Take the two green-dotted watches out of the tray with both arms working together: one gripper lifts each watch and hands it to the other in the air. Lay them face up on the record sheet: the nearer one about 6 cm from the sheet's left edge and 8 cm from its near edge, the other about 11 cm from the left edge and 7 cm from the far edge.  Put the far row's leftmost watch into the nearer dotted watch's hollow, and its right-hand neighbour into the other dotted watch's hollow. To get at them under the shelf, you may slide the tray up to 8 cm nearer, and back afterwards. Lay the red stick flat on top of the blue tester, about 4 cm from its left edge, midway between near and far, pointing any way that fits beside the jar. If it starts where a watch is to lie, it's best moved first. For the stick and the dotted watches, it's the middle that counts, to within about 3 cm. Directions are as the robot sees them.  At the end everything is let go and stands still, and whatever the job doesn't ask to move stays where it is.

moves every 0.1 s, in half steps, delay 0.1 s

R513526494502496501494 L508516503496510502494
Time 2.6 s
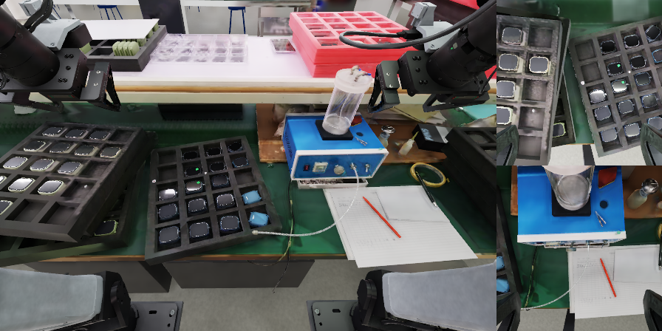C547 R569551340499588547600499504098 L432552337499589546600500502098

R524554489502490501494 L518530505493518507494
R533570486504486501488 L523542508491526511488
R532562492513480499488 L527542513492532512488
R528556502517476499488 L525540517494532513488
R527554503520472499488 L524540518494534513488
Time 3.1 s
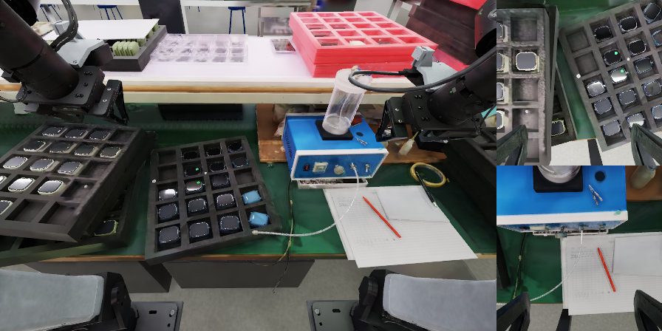C547 R576566335497590543600501505082 L436559337501592539600503490082

R527556506520472499488 L526542519493534514488
R527558506520472499488 L526542519493534514488
R527558506520470499488 L524542518493534514488
R527556506518470498488 L525542517493534514488
R528558504519470496488 L525544517493534514488
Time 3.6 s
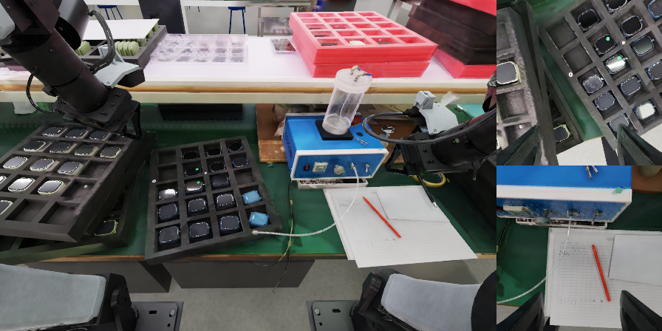C547 R583582331491589546599503514059 L441568339502595532595508469059

R527560506518472498488 L525544517494534513488
R524568507516474498488 L525546517491534513488
R521570512516476498488 L527548518491536513488
R516562513516478498488 L525544517492534512488
R511564517516482498491 L526548515491534513488
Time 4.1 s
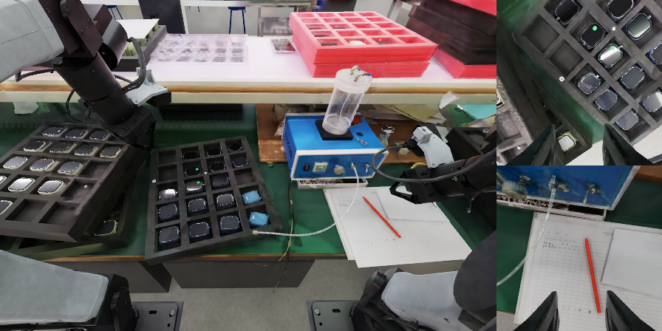C547 R589599329485587548597503525034 L447578341501597524584512447034

R508566520514484497500 L527548513491536513490
R504558522513488499500 L526544512492532512494
R504560522511492498500 L526546512489534512500
R505564525511494498500 L527548513489536512500
R502558523510496499500 L526544512489532512500
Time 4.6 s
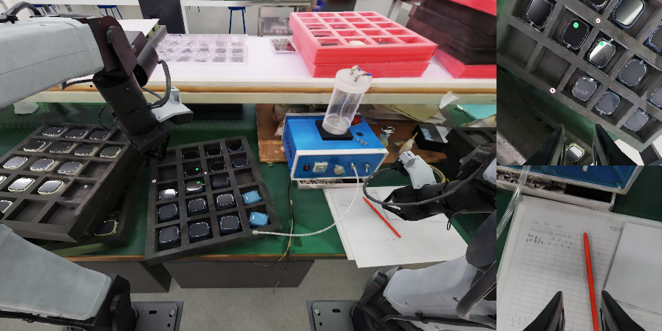C547 R590613330483586549595502530031 L452586343499598518572513432025

R503534521510496499500 L529554510488536514500
R503506521511496498500 L531558511487540516500
R502492518510496499500 L537566513484546516500
R494494513508496503500 L537570513483548518500
R490496508504496505500 L535570512483548518500
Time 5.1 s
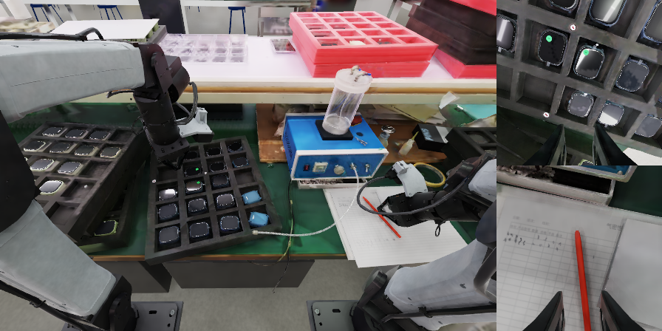C547 R592619331485585550596499530031 L458597346493599510552512416025

R490496508504496505500 L531562511484544516500
R489496505504496505500 L523548508489536512500
R492498504 L514540504492524509500
R496498502 L508532503497516505500
L506534499495512504500
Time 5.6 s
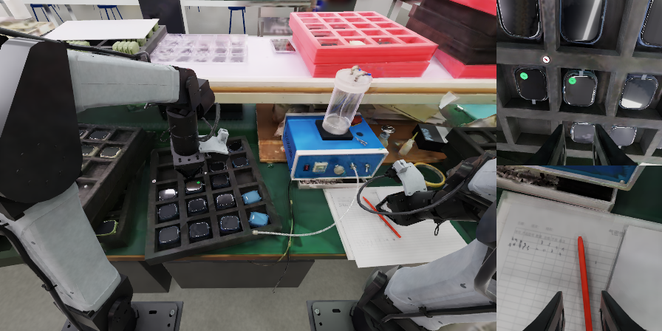C547 R591618332483584552595500531031 L464608348488599505532509405025

L503534495494510506500
L505528496493508503500
L504524493496506502500
L503524492496504502500
L501526491494504501500
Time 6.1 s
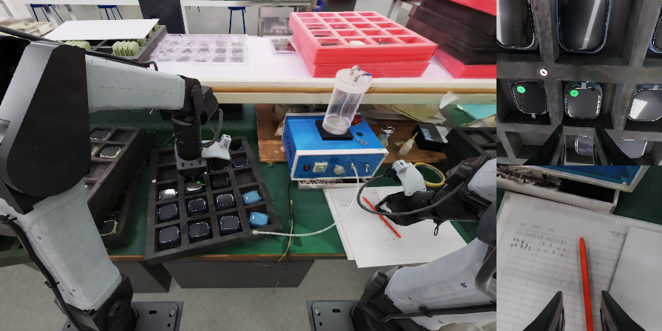C547 R590618332482583552595501532031 L464612349487599505528509404025

L503526492494504501500
L503522492494504501500
L501518491494502501500
L501512491494502501500
L501510491494502501500
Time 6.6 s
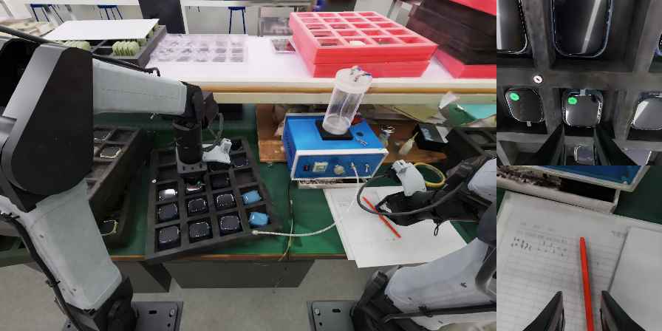C547 R590618332482583552595501532031 L464615349487599506527509404025

L499510490493502503500
L501510488493502503500
L499508490493502503500
L500504493
L500502493
L499500494
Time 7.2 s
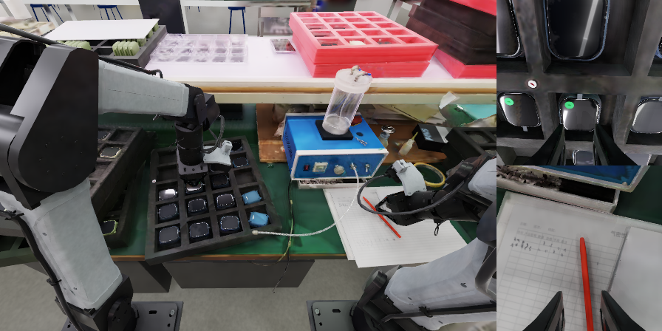C547 R590618332482583552595501532031 L465616349486599504527508404025

L501498496
L499498497
hold
hold
hold
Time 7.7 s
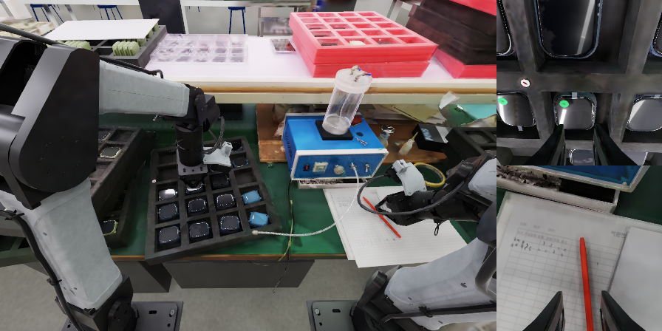C547 R590618332482583552595501532031 L464616348486599502526506404025

hold
R503516507 L487494516500502493500
R506532513 L475490527500502486500
R506544513 L466486537499502480500
R505542511 L464482543498500477500
R502532504 L479486532499504480500
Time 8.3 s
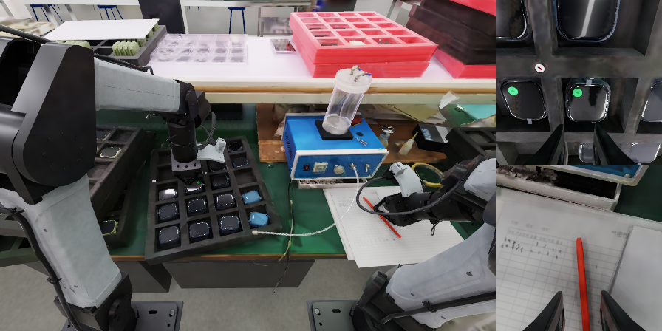C547 R591622334481584551595502532031 L460615351490599501527504404025

R499528502 L497494515500506486500
R498530499 L506502502499504490500
R495530497 L506508502498502492500
R493530496 L506514502499500494500
R493520496 L506520502
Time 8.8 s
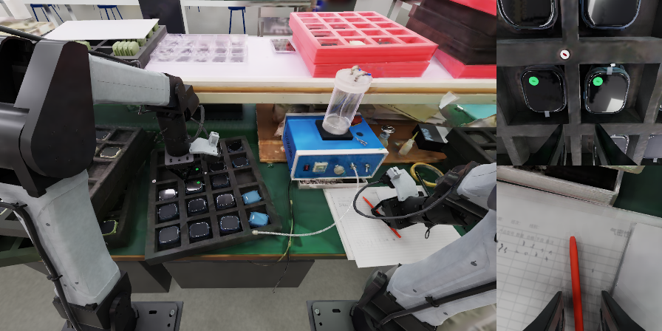C547 R592627334482583552595500532031 L458615353495600501525502403025

R495516497 L505522503
R494516494 L503520502502498494500
R493516493 L502520504502498494500
R493516493 L502520504502498494500
R493516493 L504518505
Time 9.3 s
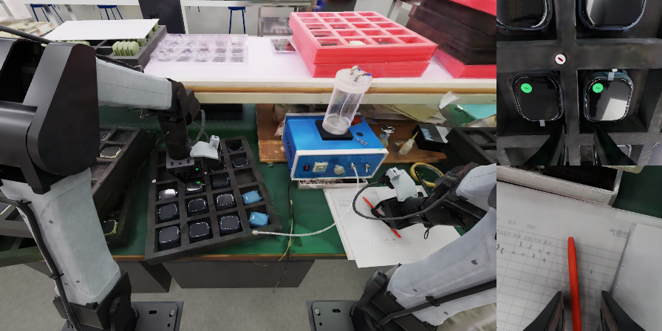C547 R592627335482583553595500532031 L458618353495600500525501403025

R493516493 L503514502
R491514492 L503510502
R492514490494500501500 L503508502
R492514490494500501500 L503506502
R492514490494500501500 L503506502
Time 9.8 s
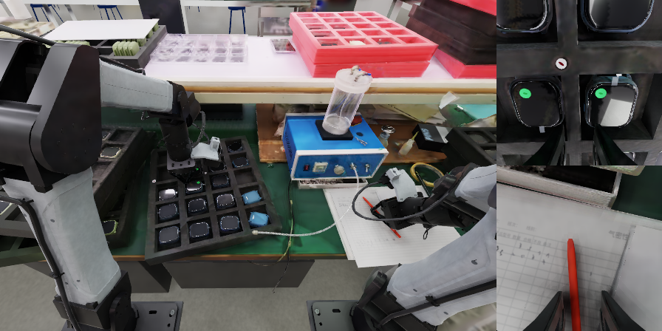C547 R592627335482582554595499532031 L458619354495600500525502403025

R492514490494500501500 L502506501
R492514490494500501500
R492514490494500501500
R492514490494500501500
R492514490494500501500
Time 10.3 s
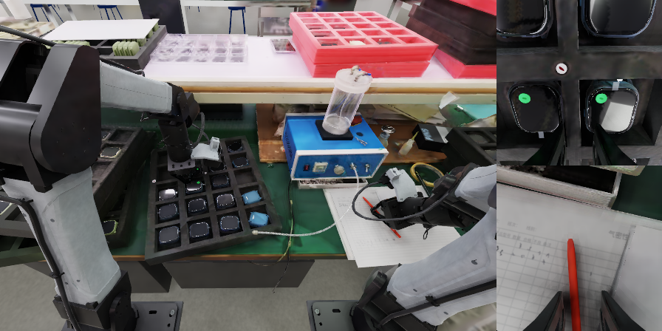C547 R592627335482582554595499532031 L459620354497600501525501403025

R492514490494500501500
R492514490494500501500
R492514490494500501500
R492514490494500501494 L500500500500500500494
R492514490494500501494 L498500499500500500494
R493516488493500500488 L498500499500500500490
R493514488492500502488 L500500500500500500493
R496514488492502502488
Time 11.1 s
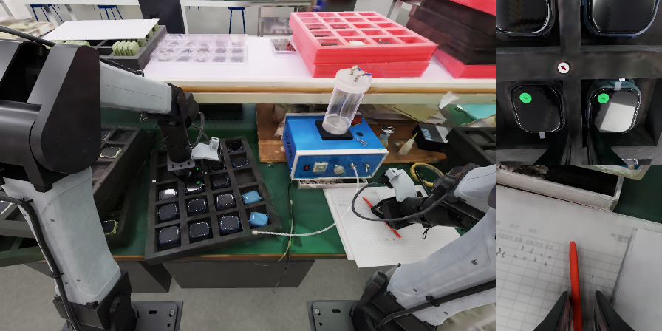C547 R591627336482582555594499533019 L458620354498600501526502403014

R496514488492502502491 L502498494
R497514486492502502493 L502498494
R497514486492502502495 L501498496
R498514484490502501495 L501498496
R498514484490502501495 L501498496
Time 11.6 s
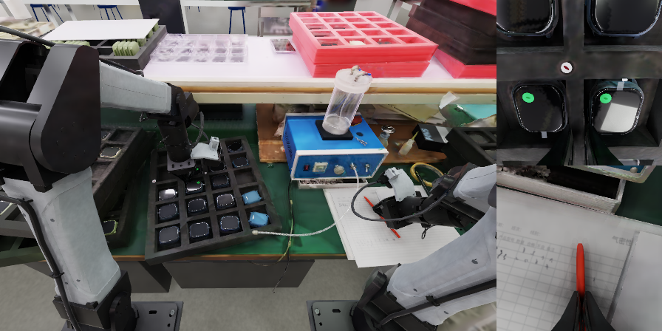C547 R591627336481581555594499533006 L458620354498600502526502403013

R498512484492502502495 L501498496
R498482484492502502504 L501502498
R498452484490502501500 L499504502
R499434487493502500500 L498506503
R500410493 L499510504
R501394503 L499514504
R501396506 L499514504
R489396502503502502500 L499516504
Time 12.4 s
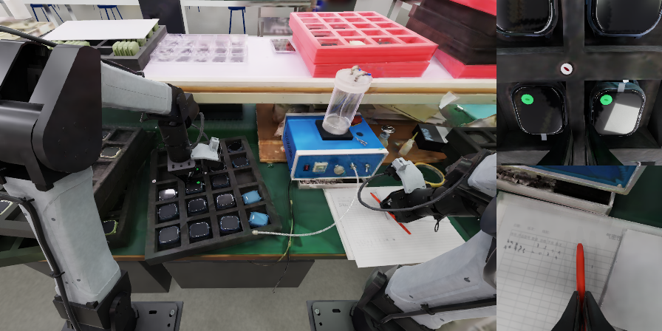C547 R592617334483584551595500532006 L458620354498600501526502403013

R479396498502506504500 L499518504
R475406498502506504500 L499520504
R458414498505516503500 L499518502
R439426498505526503500 L499518502
R432432498505530503500 L501518503
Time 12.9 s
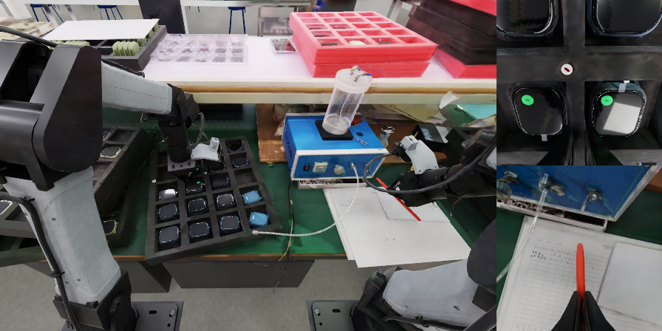C547 R588603334485584552596499529006 L458621355498600501525502403013

R428440496505538503500 L501518503
R432450493503544507500 L499518502
R429454491503548507500 L499518502
R433452492506552506500 L499518502
R438452492506554506500 L500518500
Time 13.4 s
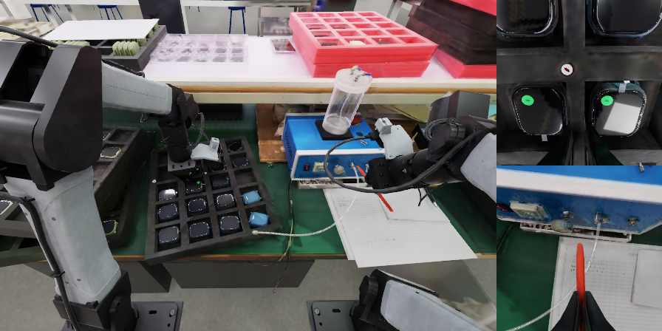C547 R570593334494584555599497516006 L458621355498600501525502403013

R444452494507558504500 L500518500
R447446496507560504500 L500518500
R450432503512562503500 L500516500
R452424507518562502500 L500518500
R454430515518562502500 L500518500
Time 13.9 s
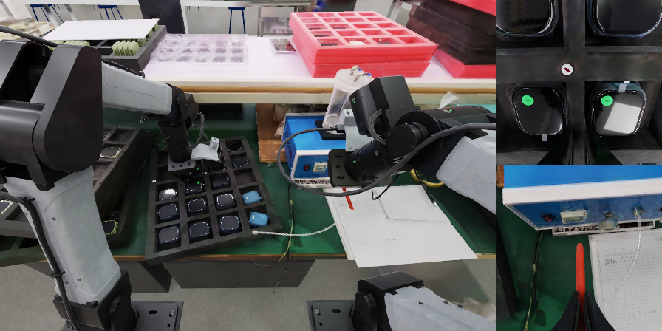C547 R552589333505585552600496496006 L458621355498600501525502403013

R456434523518562502500 L500516500
R474442524517552504500 L500516500
R496454545518538505500 L499516502
R514466565518522505500 L499518502
R516472585517512504500 L500516500
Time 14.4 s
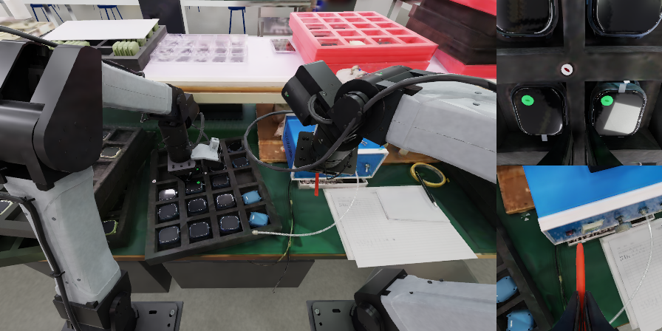C547 R542584337519584551596494474006 L458621355498600501525502403013

R504474602518500505500 L500518500
R494470609520492506500 L500516500
R489468613521486509500 L500516500
R487462588521486509500 L500516500
R488462590521486509500 L500516500
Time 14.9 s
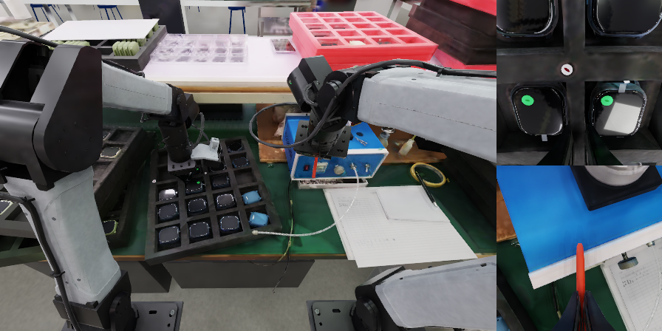C547 R545589352522584550595492471006 L458621355498600501525502403013

R487462595521484509500 L500516500
R489466610521484509500 L500516500
R491464590519488508500 L500516500
R489464582520488506500 L499516502
R489462577520488506500 L500516500
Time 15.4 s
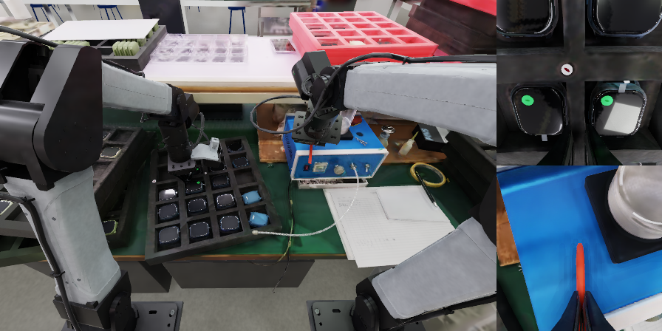C547 R545591365518583552597494476006 L458621355498600501525502403013

R491464578519488508500 L500516500
R494466573517490507500 L500516500
R495462562517492507500 L500516500
R492464548517494507500 L500516500
R493470539516496506500 L500518500
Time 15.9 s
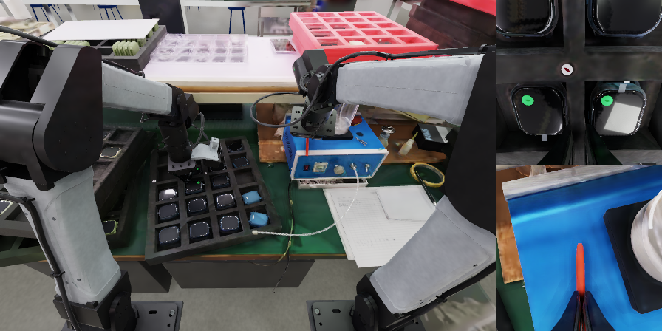C547 R544593374515583554598495480006 L458621355498600501525502403013

R495476533513496506500 L500516500
R496480531511496505500 L500516500
R497486529509498504500 L500516500
R497490527508498506500 L500516500
R497492522507498504500 L499516502
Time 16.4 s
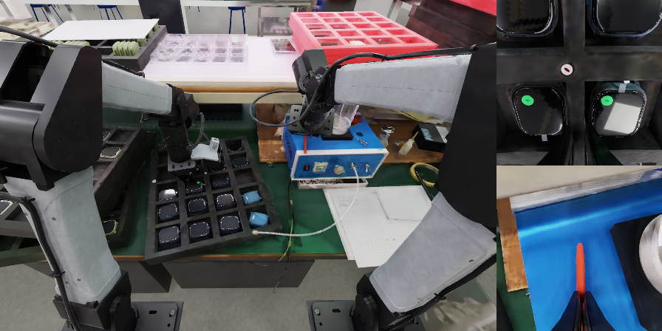C547 R544594377514581557598497481006 L458621355498600501525502403013

R499492516505498503500 L500516500
R500492514 L500516500
R500492514 L500516500
R500492514 L500518500
R501492513 L500516500
R499492512 L498516499
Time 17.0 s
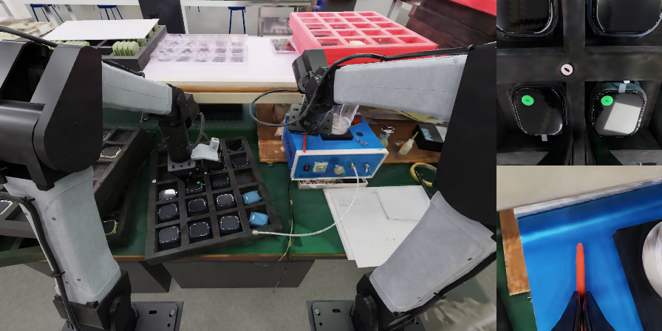C547 R544594378513580558598497481006 L458621355498600501525502403013

R499492509 L500518500
R499492504 L500516500
R499492502 L500516500
R500492500 L500516500
R500492500 L500516500
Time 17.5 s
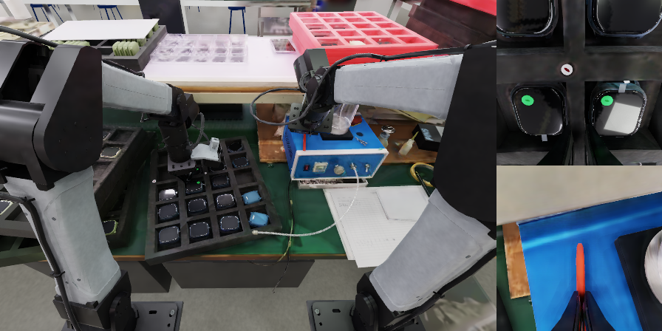C547 R544594379512580558598498482006 L458621355498600501525502403012

R500492500 L500516500
R500492500 L500518500
R500492500 L500516500
R500492500 L500516500
R500494500 L500516500
R500494500 L500516500
R499494502 L500516500
R499494502502500501519 L500516500499498502506
R499494502502500501519 L500516500499498502506
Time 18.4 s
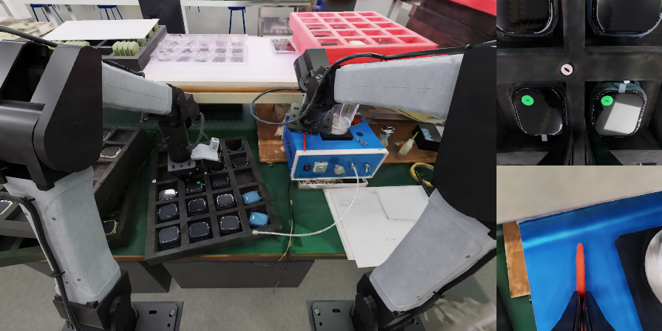C547 R544593379512580558598498482009 L458621355498600501525502403013

R500494500502500501512 L498516499499498502505
L498516499
L498516499
L498516499
R498482484 L501508496
R498466467 L502498489
R495462439 L503498488
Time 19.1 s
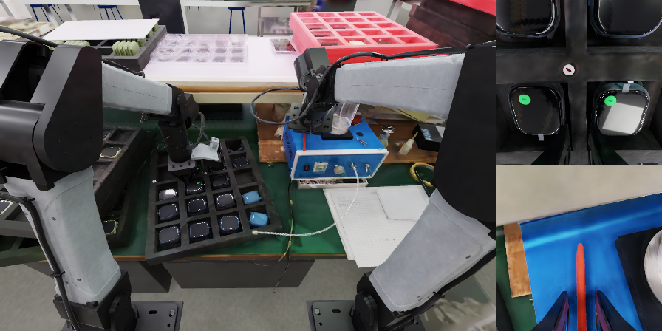C547 R544593379512580558598499482023 L458621355498600502525502403018

R494468419 L502498489
R492488401 L503498488
R497510421492504497500 L503496488
R502518425493504496500 L502498487
R503518420496502495500 L502498487
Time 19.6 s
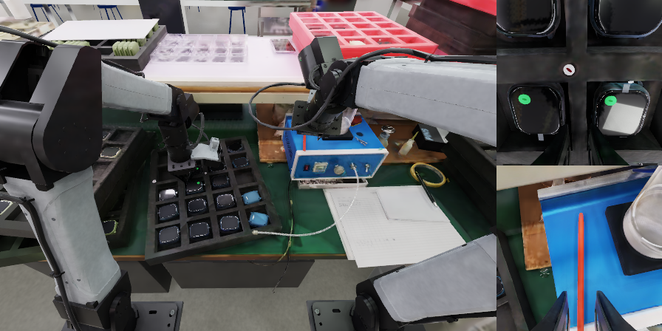C547 R541584366509578562599501485023 L458621355498600502526503403018

R501518412496500495500 L502498487
R500510413504488498500 L502498487
R500512421509480497500 L503498488
R499522422514470497500 L502498487
R487520433518458498500 L502498487
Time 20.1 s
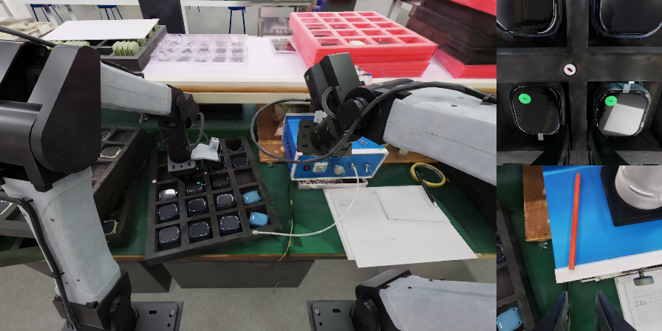C547 R542585349505577564600501491023 L458621355498600503526503404018

R483512464514466500500 L502498487
R480510472514466500500 L502496487
R479512477514466500500 L503496488
R483520467513468499500 L502498487
R486512478510476499500 L503498488
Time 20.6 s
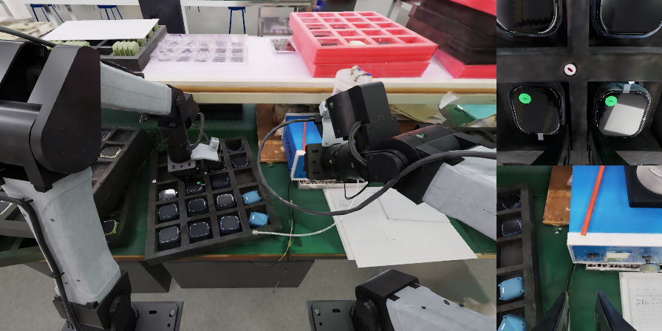C547 R540586339491570570599501512023 L458621355497600503526504404018

R487508487510478499500 L503498488
R488514489507480500500 L502498489
R491518484507482500500 L502498489
R489514483507482500500 L502498489
R490512486507482500500 L502498489
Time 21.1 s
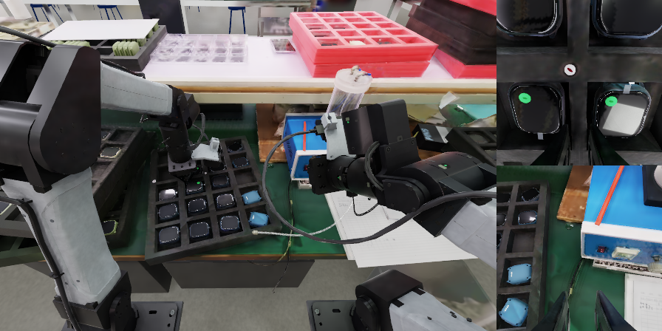C547 R539586335482566573597501524023 L458621355496600503527504404018

R489514488507484500500 L502498489
R491516489506486499500 L501498491
R492514494504490501500 L500500493
R493512500503492499500
R493512503
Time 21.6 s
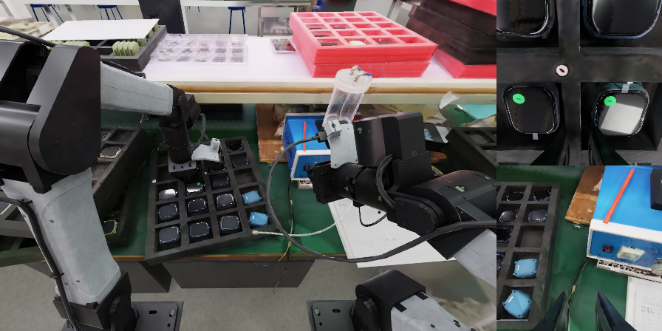C547 R539586332476562574595499531023 L459621354496600502527503404018

R495514504
R495516504
R497514505
R498512503
R498506503
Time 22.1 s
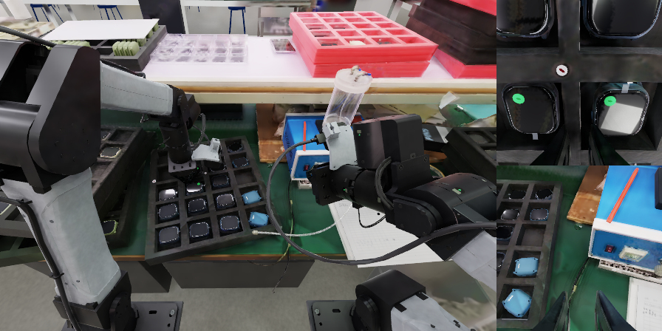C547 R538587332475563574595499533023 L459620354497600502527503404018

hold
hold
hold
L498498499
L499496502
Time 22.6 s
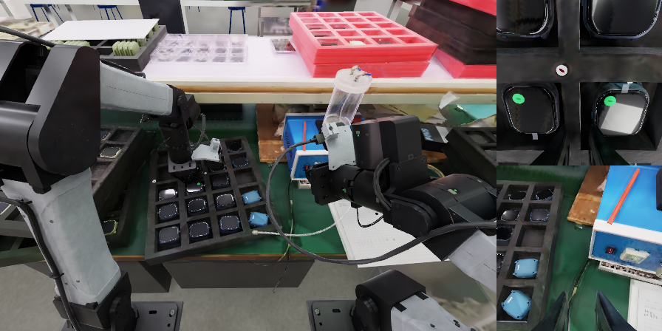C547 R538587333475562574594499533023 L459620354497600502527503404018

L499490502
L499484502
L499482502
L499478502
L499466504
L500452507
L512454501499502512500
L519458501499502519500
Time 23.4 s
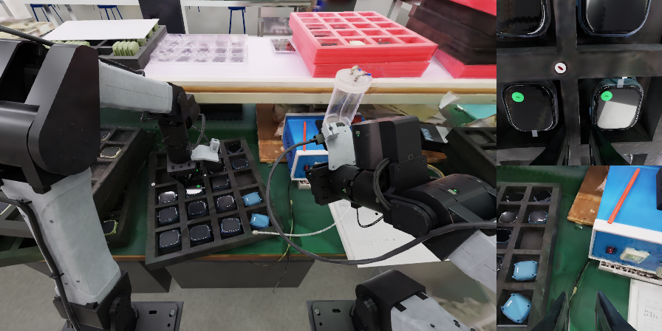C547 R538587333475562574594499533023 L459619351497600497527498404019

L524464504502502526500
L517470528512500525500
L507480548519496525500
L504490555523494523500
L506496557523496523500
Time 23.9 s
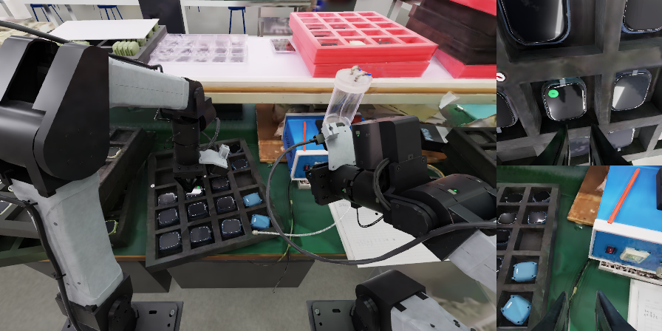C547 R538587333475562574594499533023 L463615342486598484524487404019

L512498558524498521500
L512498561527498521500
L511498563528498519500
L509496566529498514500
L507494569529500510500
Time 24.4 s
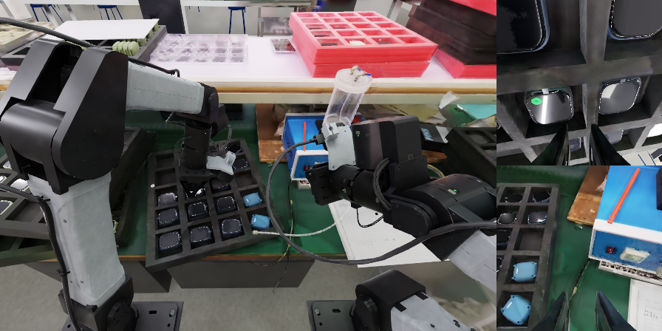C547 R538587333475562574594499533023 L465615339477595481525487404019

L504494573529500507500
L504494573530500506500
L507496572528500504500
L507496572529500503500
L507498565528500502500
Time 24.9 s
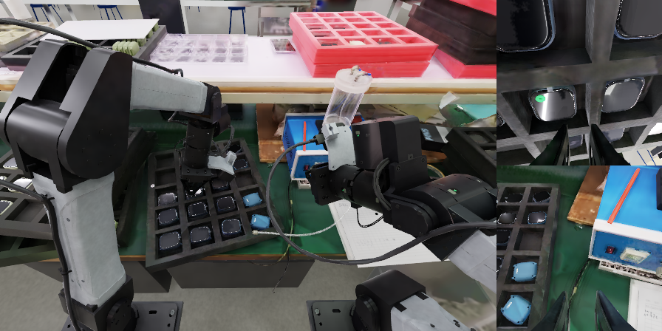C547 R538587333475562574594499533023 L465615341474595482526489404019

L506500549522500500500
L506502535516500501500
L505502525510500499500
L504502515506500499500
L504502505
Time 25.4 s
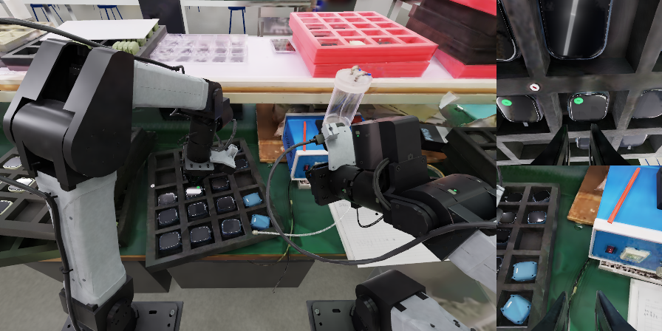C547 R538587333475562574594499533023 L465615347472596492526499404019

hold
hold
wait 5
L501506488500500500505
L499512483500498500505
L498516477
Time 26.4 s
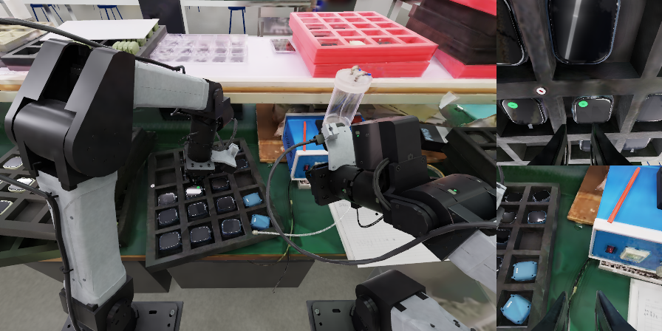C547 R538587333475562574594499533023 L466615348472596493526500403022

L497514479
L498508484504496498500
L499500490504496498500
L502500494505496496500
L501502498505498496500
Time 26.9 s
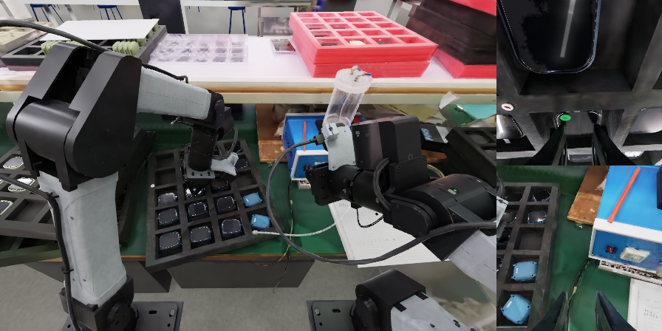C547 R538587333475562574594499533023 L465619344471595490528498404023

L502502497
L501500496
L501498496
L501498496
L501498496
L501498496
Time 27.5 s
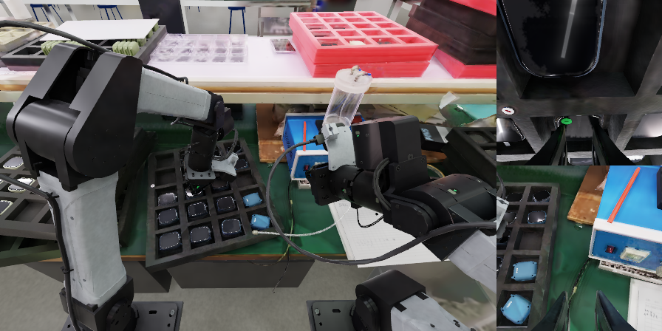C547 R538587333475562574594499533023 L465620345472595491528499404023

L501498496
L501498496
L501498496
L501498496
L501498496
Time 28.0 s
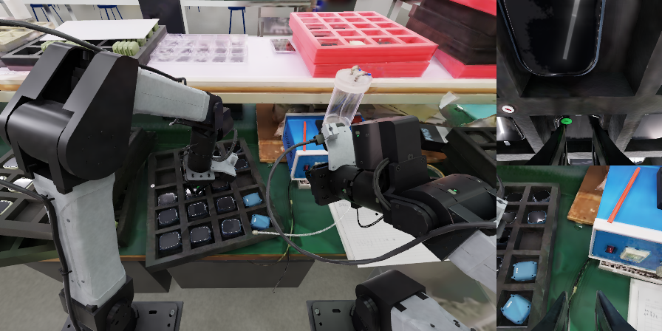C547 R538587333475562574594499533023 L465620344472596493528501404023

L501498496
hold
hold
hold
L499500497499500502522
L499500497499500502522
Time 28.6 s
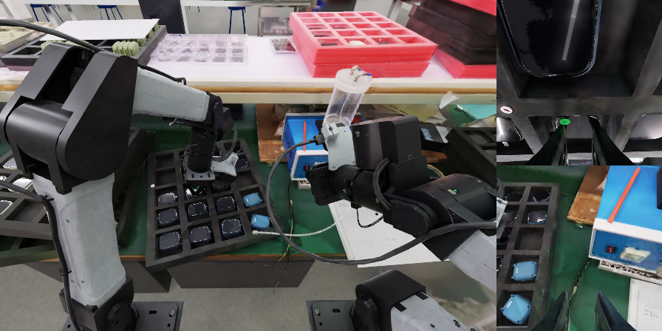C547 R538587333475562574594499533023 L466620344473596492528500404028

L498506499501500503511
L498512499
L498516499
L497518501
L498516499
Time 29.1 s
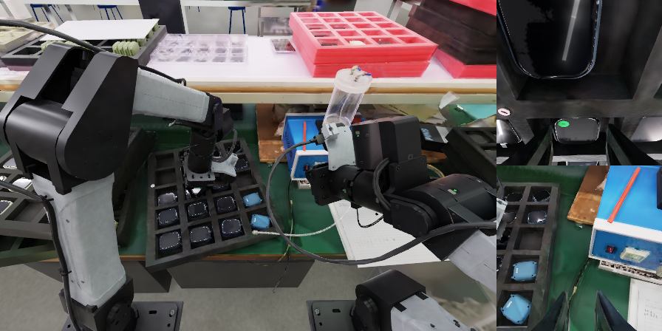C547 R538587333475562574594499533023 L465620344473596493528501404044

L498514499
L498512499
L498512499
L498512499
L498510499
L498510499
